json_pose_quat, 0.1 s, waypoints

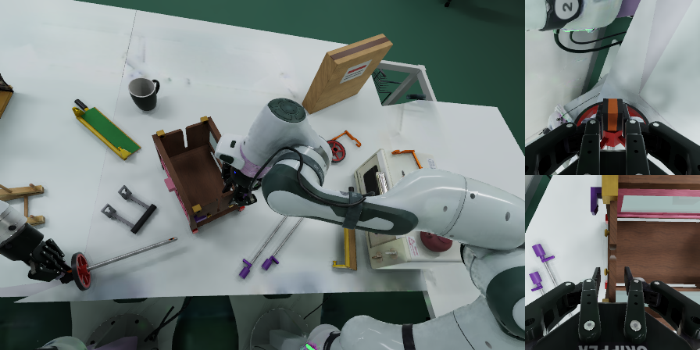R 417 -36 172, -13 23 -97, 87 49 0, 36. L 223 364 60, -46 -53 -71, 67 32 -67, 23. Camera 150 11 868, 43 -18 -89, -2 -98 19
{"right": {"position": [0.417, -0.036, 0.172], "rotation": [0.112, -0.503, -0.855, -0.066], "gripper": 0.036}, "left": {"position": [0.223, 0.364, 0.060], "rotation": [0.077, -0.450, -0.808, 0.372], "gripper": 0.023}}

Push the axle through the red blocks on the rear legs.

{"right": {"position": [0.417, -0.036, 0.173], "rotation": [0.115, -0.511, -0.849, -0.066]}, "left": {"rotation": [0.075, -0.453, -0.808, 0.370], "gripper": 0.000}}
